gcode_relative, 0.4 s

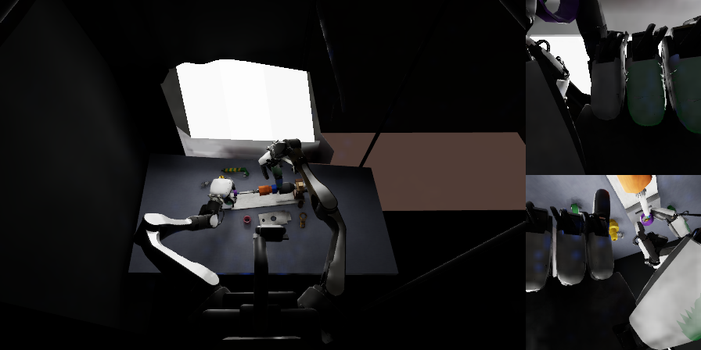R 518 -35 165, -67 16 -72, -70 -45 55, 92, tips 25 134 70, 27 15 79, 19 75 5, 35 73 -7, 50 72 -24. L 493 148 83, 31 -78 -54, 93 13 35, 28, tips 38 -105 66, 38 -51 69, 19 -76 8, 34 -74 -5, 46 -74 -24. Camera -182 24 1294, 54 -1 -84, 0 -100 1

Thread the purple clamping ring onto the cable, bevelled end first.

T1 G91 G1 X0.0 Y0.0 Z0.0 A0.0 B0.0 C0.0 S94.7
T2 G91 G1 X4.3 Y-29.2 Z1.4 A-0.1 B-0.1 C-0.2 S0.0
